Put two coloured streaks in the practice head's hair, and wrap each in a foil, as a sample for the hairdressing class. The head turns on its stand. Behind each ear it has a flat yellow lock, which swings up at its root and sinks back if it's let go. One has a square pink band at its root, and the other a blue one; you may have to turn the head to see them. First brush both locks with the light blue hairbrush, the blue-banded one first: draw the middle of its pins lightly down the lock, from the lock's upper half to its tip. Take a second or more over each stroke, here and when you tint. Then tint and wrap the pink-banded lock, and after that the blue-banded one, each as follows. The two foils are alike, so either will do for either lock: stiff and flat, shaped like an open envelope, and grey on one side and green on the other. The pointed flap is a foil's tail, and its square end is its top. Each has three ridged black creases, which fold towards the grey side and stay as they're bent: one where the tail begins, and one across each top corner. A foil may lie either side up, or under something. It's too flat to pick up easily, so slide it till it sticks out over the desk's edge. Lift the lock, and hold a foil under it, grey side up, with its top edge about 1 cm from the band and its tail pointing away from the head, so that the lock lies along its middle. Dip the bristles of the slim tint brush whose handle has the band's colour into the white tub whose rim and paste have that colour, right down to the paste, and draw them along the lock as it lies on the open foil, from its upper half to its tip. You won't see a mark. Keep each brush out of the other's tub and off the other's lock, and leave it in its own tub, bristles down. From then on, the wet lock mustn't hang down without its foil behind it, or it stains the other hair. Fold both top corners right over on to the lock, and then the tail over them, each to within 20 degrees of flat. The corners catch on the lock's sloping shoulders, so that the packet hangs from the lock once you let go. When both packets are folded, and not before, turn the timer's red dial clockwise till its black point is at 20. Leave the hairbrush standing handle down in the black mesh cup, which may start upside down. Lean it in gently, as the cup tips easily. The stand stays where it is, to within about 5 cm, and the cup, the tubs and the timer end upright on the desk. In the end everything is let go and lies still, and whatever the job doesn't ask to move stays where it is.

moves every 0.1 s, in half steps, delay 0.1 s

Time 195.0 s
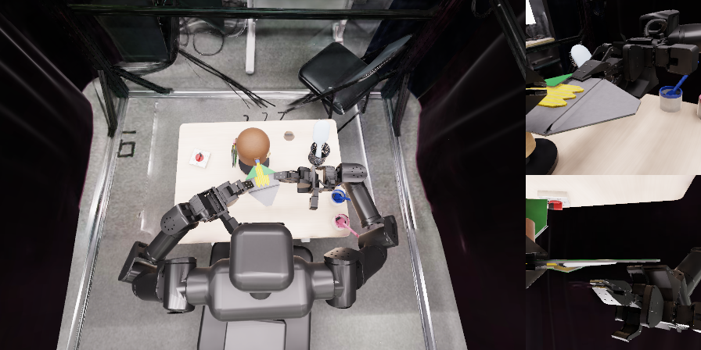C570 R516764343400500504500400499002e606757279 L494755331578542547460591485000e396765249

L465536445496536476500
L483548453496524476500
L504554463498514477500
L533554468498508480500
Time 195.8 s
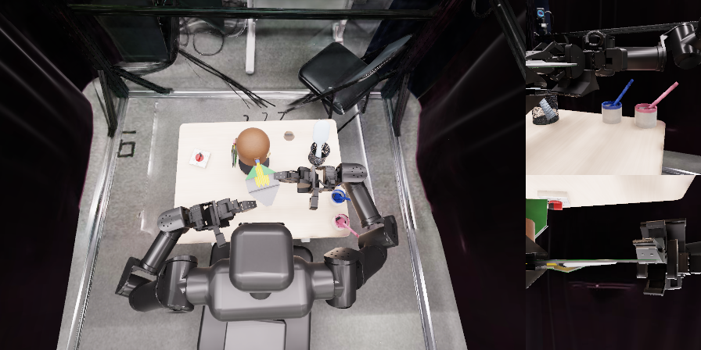C570 R516764343400500504500400499002e606757279 L497769316595517526483598496000e397766238

hold
L522494509
L548488518498500504500
L552478514498500507500
L544468511498500507500
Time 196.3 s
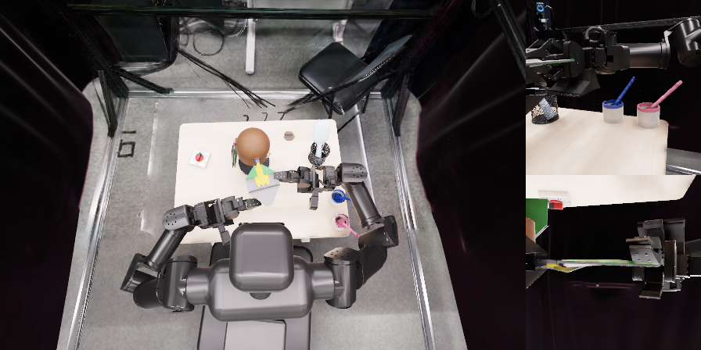C570 R516763344400500505500400499002e606757279 L503769318594521526480598495000e400769241

L528458509498502510500
L515452505497502511500
L507448510497500514500
L504450513498500516500
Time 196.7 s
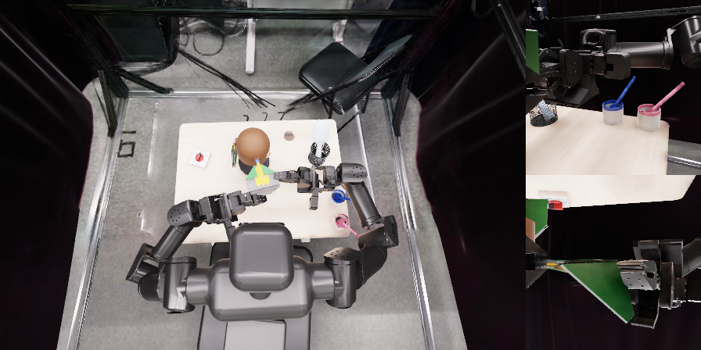C570 R516763343400500504500400499002e606757279 L508760321592531525470595491000e402770251

L499452523499500517500
L498456527497500517500
L495464535498500516500
L493472539497500514500
